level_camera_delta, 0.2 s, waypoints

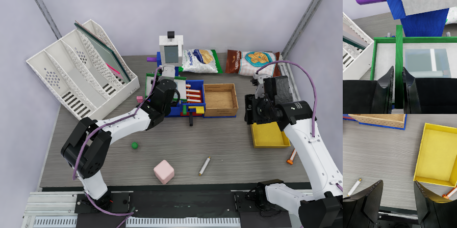R 282 752 407, -9 82 57, 99 2 13, 48. L -72 782 574, -10 29 95, 97 23 3, 10. Camera 964, -2 87 49, 100 2 0

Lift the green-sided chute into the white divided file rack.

R500500500500500500501 L499473496508498501490
